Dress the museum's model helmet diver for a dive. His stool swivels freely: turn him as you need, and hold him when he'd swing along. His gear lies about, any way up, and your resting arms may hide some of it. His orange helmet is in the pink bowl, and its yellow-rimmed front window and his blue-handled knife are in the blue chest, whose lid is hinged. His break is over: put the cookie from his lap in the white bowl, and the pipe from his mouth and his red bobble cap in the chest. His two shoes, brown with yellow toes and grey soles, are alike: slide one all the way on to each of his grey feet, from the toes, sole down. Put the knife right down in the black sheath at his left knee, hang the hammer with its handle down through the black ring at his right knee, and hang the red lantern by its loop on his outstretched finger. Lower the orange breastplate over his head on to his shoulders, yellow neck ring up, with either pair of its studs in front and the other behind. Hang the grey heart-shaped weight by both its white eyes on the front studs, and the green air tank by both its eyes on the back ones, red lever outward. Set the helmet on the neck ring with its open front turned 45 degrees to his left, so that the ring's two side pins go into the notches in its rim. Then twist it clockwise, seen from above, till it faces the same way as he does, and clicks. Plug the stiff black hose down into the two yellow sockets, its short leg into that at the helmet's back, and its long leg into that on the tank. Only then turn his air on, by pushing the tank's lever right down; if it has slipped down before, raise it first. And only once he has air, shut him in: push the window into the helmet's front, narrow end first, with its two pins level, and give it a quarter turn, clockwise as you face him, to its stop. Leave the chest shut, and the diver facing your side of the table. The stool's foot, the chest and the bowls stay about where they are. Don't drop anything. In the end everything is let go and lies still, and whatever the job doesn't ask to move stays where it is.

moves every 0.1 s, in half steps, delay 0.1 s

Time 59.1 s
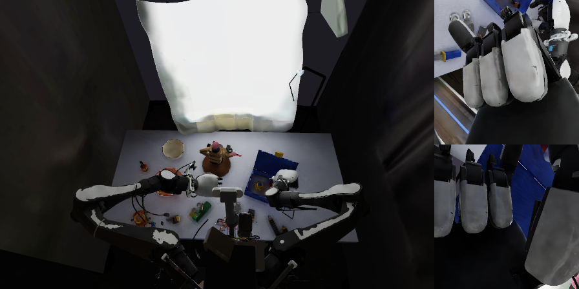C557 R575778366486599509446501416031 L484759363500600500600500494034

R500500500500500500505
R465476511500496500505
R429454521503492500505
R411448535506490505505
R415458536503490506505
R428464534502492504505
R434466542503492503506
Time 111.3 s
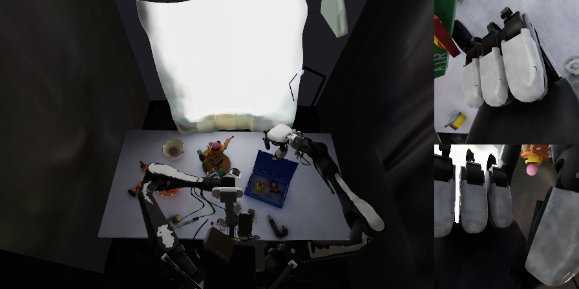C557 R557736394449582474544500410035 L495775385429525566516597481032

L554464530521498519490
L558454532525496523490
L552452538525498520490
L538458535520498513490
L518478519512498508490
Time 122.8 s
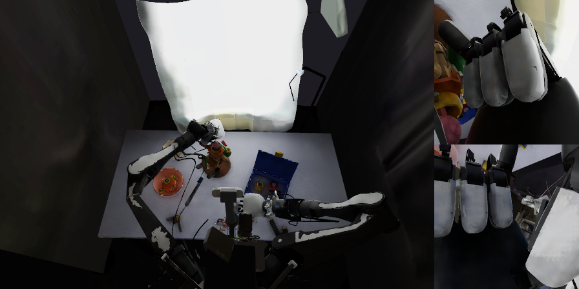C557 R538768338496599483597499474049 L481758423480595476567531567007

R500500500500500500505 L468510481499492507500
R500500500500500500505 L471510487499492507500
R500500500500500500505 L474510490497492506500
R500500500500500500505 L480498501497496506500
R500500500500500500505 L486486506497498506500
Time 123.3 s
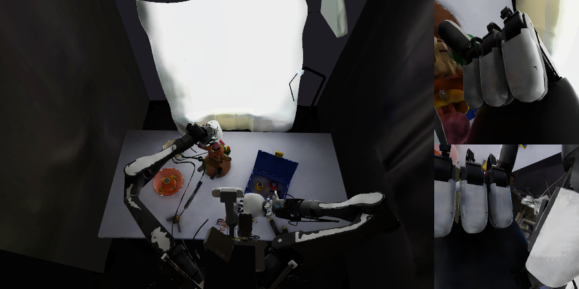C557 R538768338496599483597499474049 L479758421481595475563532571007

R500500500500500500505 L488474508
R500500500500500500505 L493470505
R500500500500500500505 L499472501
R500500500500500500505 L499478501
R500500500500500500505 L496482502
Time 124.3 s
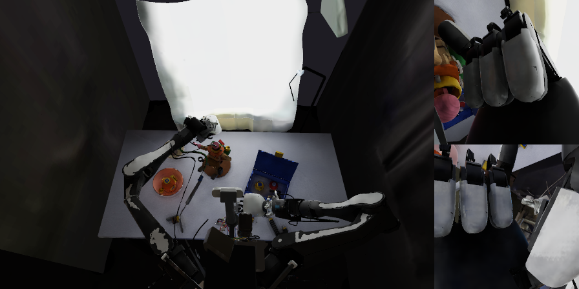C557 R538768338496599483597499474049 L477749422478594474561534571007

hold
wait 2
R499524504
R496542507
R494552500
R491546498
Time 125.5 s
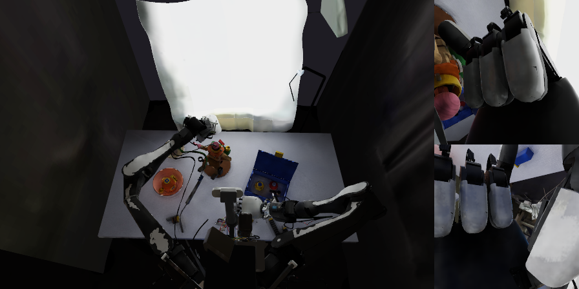C557 R537779339497599484597499474049 L477749422478594474561534571007

R496518496
R496518496
R496514496
R497508497
R499504499
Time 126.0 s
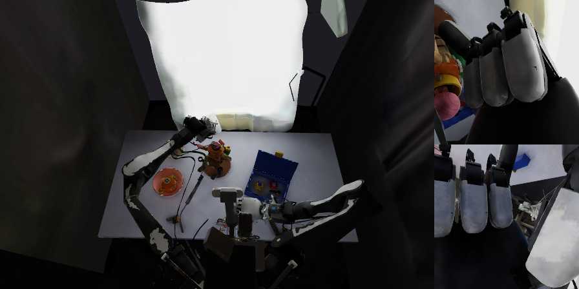C557 R536782339497599484597499474049 L477749422478594474561534571007

hold
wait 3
R500512497
R498522496
R498526493
R495522493
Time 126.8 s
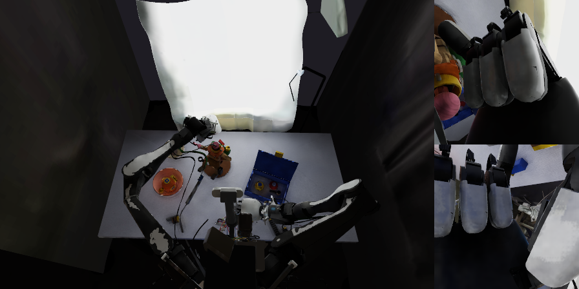C557 R537786339497599484597499474049 L477749422478594474561534571007

R497514494
R498512496
R498514496
R498516496
R498516496
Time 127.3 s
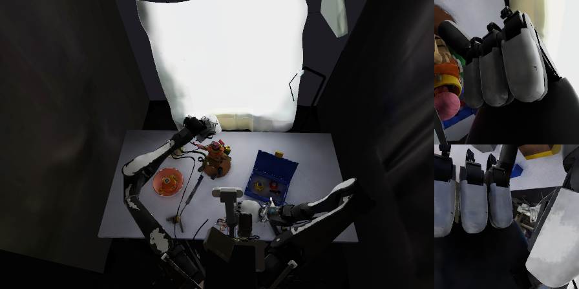C557 R536789338497599484597499474049 L477749422478594474561534571007

R499510499
R499504499
R499500499500502500460
R500500500500502500460
R499500499500502500460
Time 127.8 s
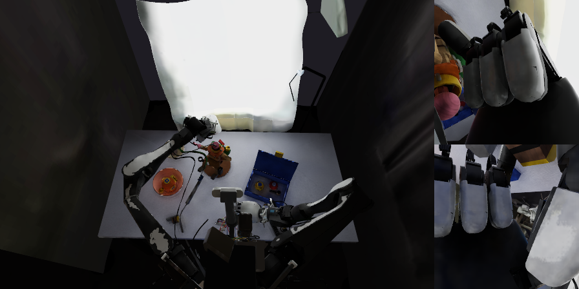C557 R537790338497599484597499474035 L477749422478594474561534571007

R499500499500500500475
R499500499499500501475
R499500499500500500475
hold
hold
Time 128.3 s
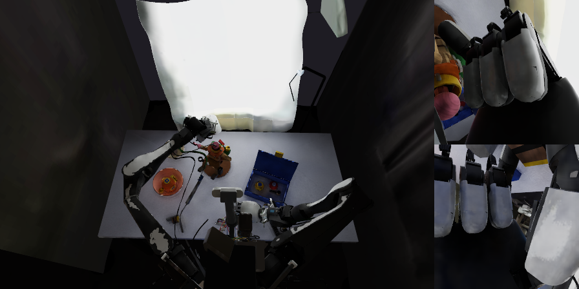C557 R536790338496599484596499473028 L477749422478594474561534571007

hold
hold
R500478500 L526478486503510497505
R500458500 L553454472505522491505
R502436504 L564452472509528490521
R503422508 L559464478512526492519
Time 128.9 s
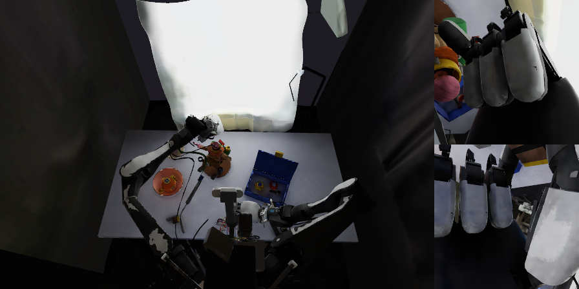C557 R536786336496598481596499473028 L482743419479595478568531567008

R506434511 L540480483510518495516
R486454533503502497490 L533482482508516497527
R464472548497504494490 L530478482510518495524
R449476559498504496490 L533476479510520495518
R436480558503504497490 L528478466510520495523
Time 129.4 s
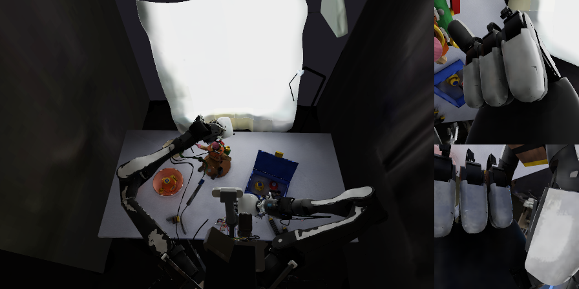C557 R532775340497597477596496471028 L492738415479597490580523556033

R434486556503506494490 L521482457510518495520
R428486548498506496490 L517482453508520497515
R448490533 L507488469504512498510
R444494528504504498490 L501496463504510498507
R437496527503512497490 L499500450507514498505
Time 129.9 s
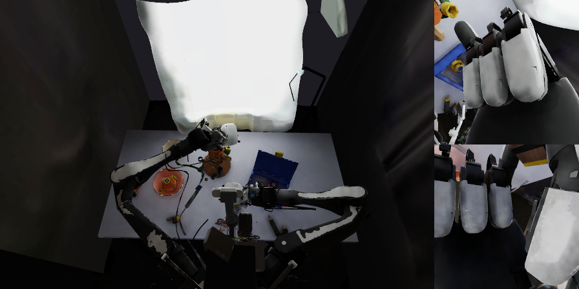C557 R518772350499597476594492466028 L497734406481598499588518545049

R424496536507514498490 L499502436507518498505
R440494529511506500490 L497504456503510500500
R436502522511506502490 L494504480
R433510520510516504490 L496502499
R423516527514518502490 L496502502
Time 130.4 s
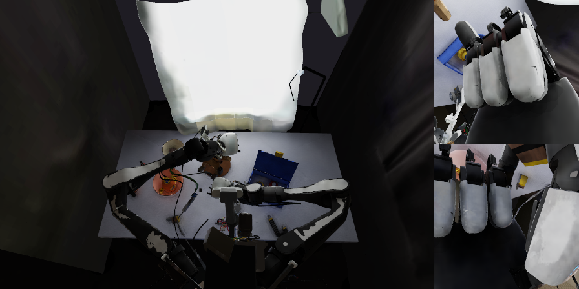C557 R504773357496598480588494452028 L497734397482598504591515538050

R442512512509510502490
R453528503504506504490
R463542504504508504490
R476538508506506503490
R486536501
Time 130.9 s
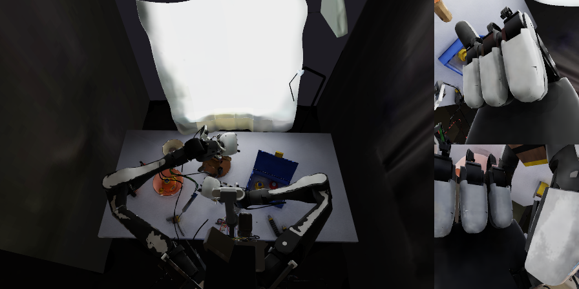C557 R494779359491598485583499445028 L497734397482598504591516538051

R494536500
R502536504
R502530504
R502524504
R500520503
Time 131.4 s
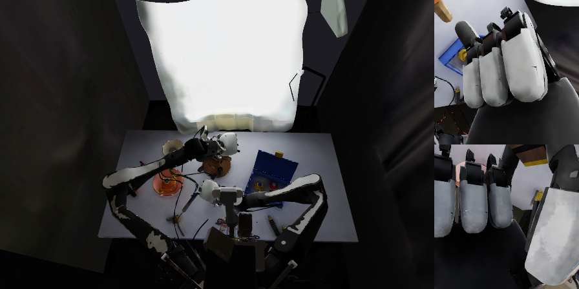C557 R493785358491598485584500445028 L497734397482598504591516538051

R502518504
R502518504
R502518504
R502514504
R502508504
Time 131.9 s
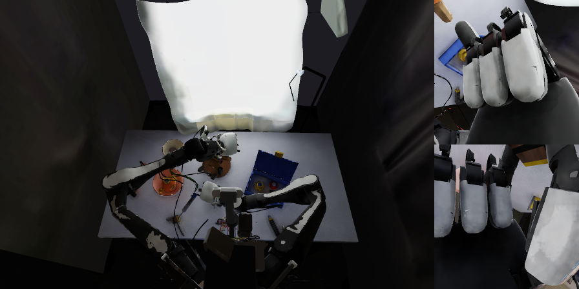C557 R493789358491598485584500445028 L497734397482598504591516538051

R502502504
hold
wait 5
R501500501500502500526
R500500500500502500526
R500500500499500499522
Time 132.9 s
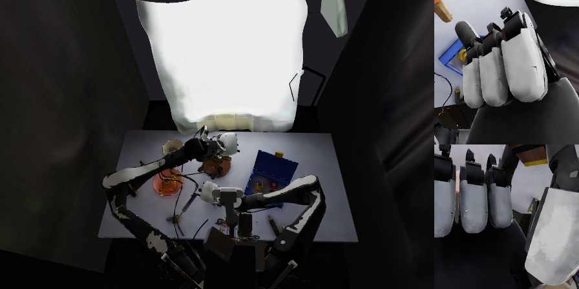C557 R493790359491599486583500444035 L497734397482598504591516538051

R499500499499498499513
R499500499500500500509
R499500499500500500507
R499500499500500500506
R499500499500500500505
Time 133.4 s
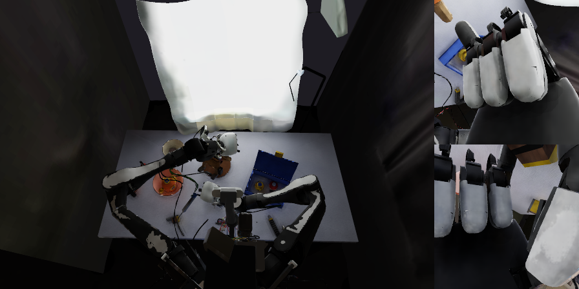C557 R493790359491599486583499445043 L497734397482598504591516538051

R500500500500500500505
R501486501500500500505
R504472504500500500505
R503446508500500500505
R508426512501500501505
R505446510500502503505
R505476507500502503505
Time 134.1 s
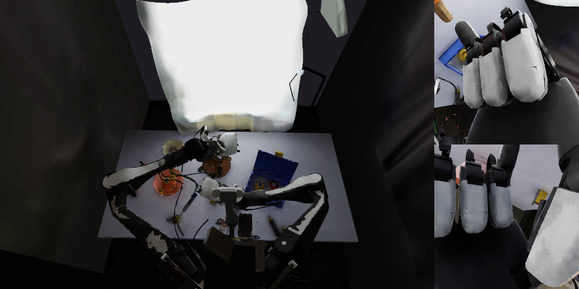C557 R493781360492599486583499445043 L497734397482598504591516538051

R504496501500502500505
R503500500500500500505
R501500499500500500505
R503500500500500500505
R501500499500500500505
R501500501500500500505
R500500500500500500505
R500500500500500500505
R514476505489510503505
R529450510480520506505
R536430520479526511505
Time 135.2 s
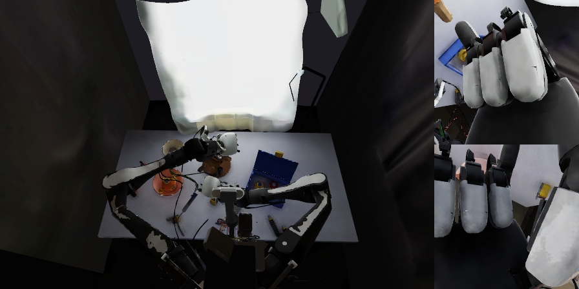C557 R495777359490597480581497442043 L497734397482598504591516538051

R539428523481528512505
R542432520479530514505
R542432517479530514505
R545434517481530515505
R545436517481530518505
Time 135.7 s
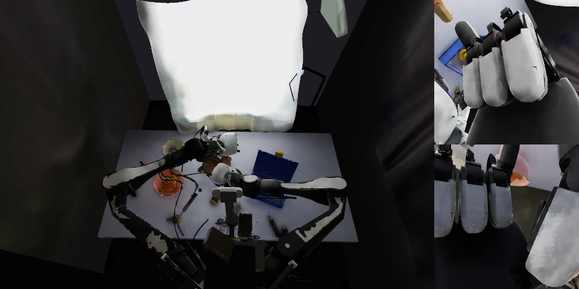C557 R505761362472589465565490424043 L497734397482598504591516538051

R544438514482528516505
R544438514482528516505
R544440511481530518505
R546440512481530518505
R550442514479530516500
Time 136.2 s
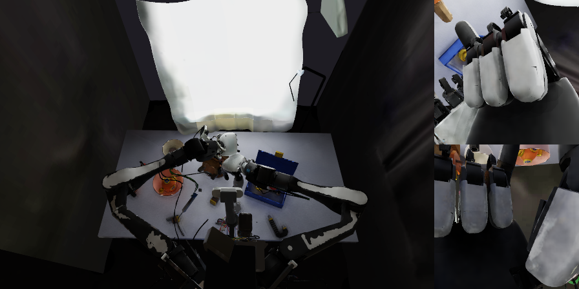C557 R513748364454579459551485415043 L497734397482598504591516538051

R552442515480532519500
R549450515484528518500 L505524483507510498500
R546458515486522515500 L509550467514518497500
R540464510486520515500 L507566454513520498500
R526472516495516512500 L499572445510522501500
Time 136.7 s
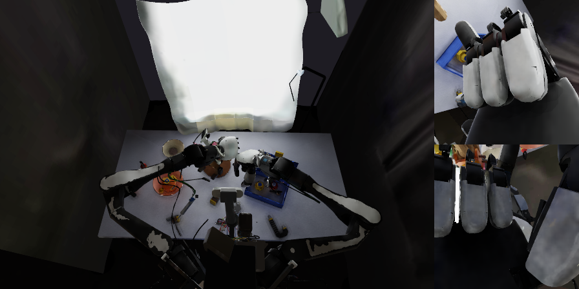C557 R522739362439565455537473411043 L499737396486598514594509533051

R517480526505510507500 L496578431509526502500
R505494510 L505554445511524497500
R499496501 L501550452514524494500
L494556454515526495500
L493548458508520497500
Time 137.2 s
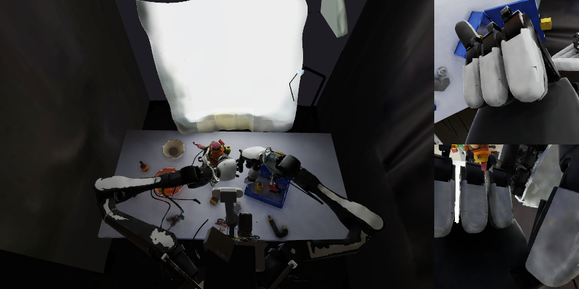C557 R525735366433562459533476409044 L499755382492596528599505511051

L491546456508524497500
L493546455513530495500
L490536466511526500500
L486538462508524497496
L486540460512532492500
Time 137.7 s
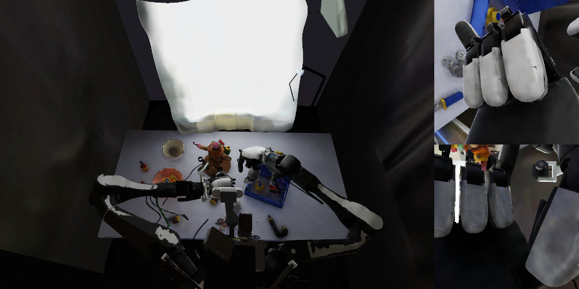C557 R525735366433562459533476409044 L498764373500594535600503492051

L485536467503520497500
L483536468504522498500
L487534461511532494500
L485532467506524497500
L486530471504520498500
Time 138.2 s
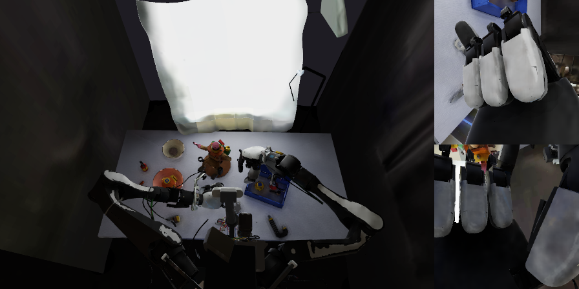C557 R525735366433562459533476409044 L494772364512590541595501470051

L490524472507522495500
L486532468506522497500
L491522481501514499500
L495518485500510497500
L497514486503510497500
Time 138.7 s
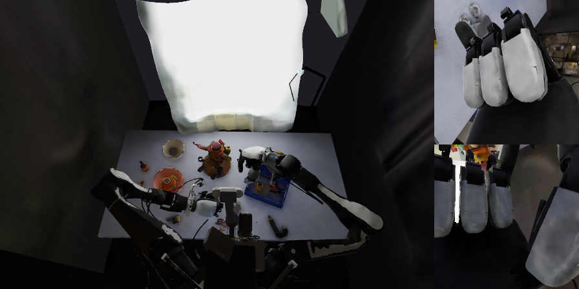C557 R525735366433562459533476409044 L491777359521588543590501456051

L494516483501510499500
L494514486501510499500
L497512489503508497500
L495514490501508499500
L497514489501508499500
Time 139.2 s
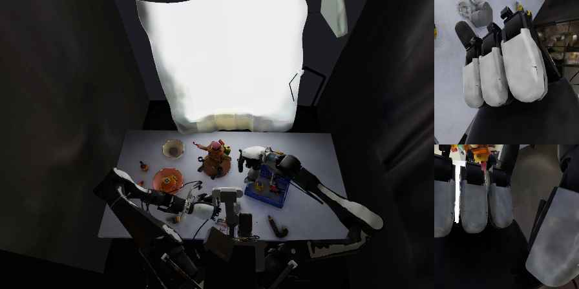C557 R525735366433562459533476409044 L490780356525587543586501449051

L497510492501506499500
L498506493
hold
hold
hold
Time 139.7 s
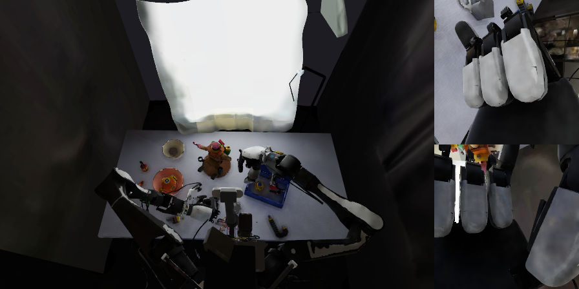C557 R525735366433562459533476409044 L489782354526587542585500447051

hold
L506516508
L509526514
L511530515500502500500
L513524512
L512518511
L509514508
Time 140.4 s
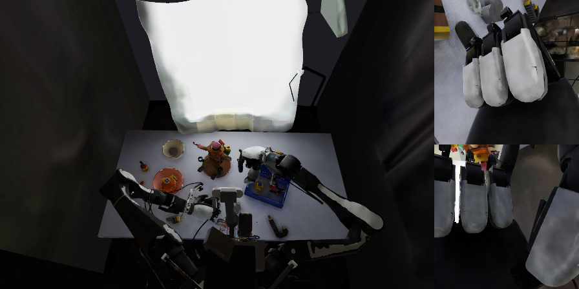C557 R525735366433562459533476409044 L490787357526587542584501446051

L507512507
L507512507
L509512508
L507512507
L506506505
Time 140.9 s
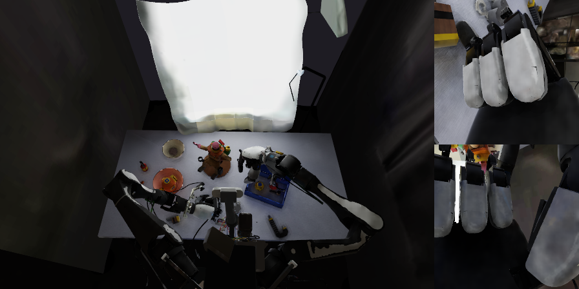C557 R525735366433562459533476409044 L491790358527587542584501446051

L504502501
L504500501500502500460
L503500503500500500460
L503498503501500499463
L501498501501500499476
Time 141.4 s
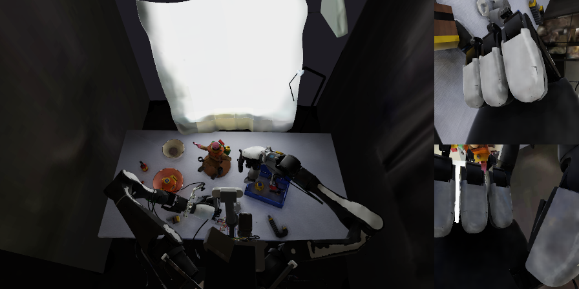C557 R525735366433562459533476409044 L492791359527587542584500445029

L500500500500500500476
L500500500500500500476
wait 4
L500484500
L500466500
L503440500
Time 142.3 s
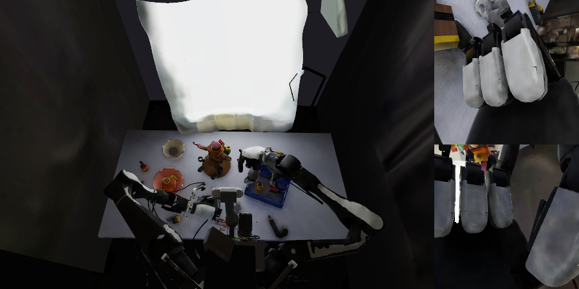C557 R525735366433562459533476409044 L493789358527587541584500445029

L496422504
L477428519495500506490
L459442533488502510490
L443460550485502513490
L433474561484502518490
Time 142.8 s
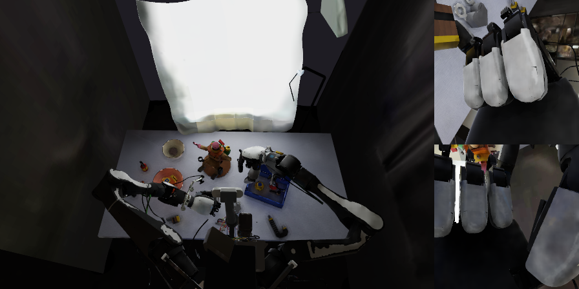C557 R525735366433562459533476409044 L488776361523593529583496445029

L448484550491502513490
L451484547489500512490
L444486543481500515490
L456484539488502510490
L461488543491500510490
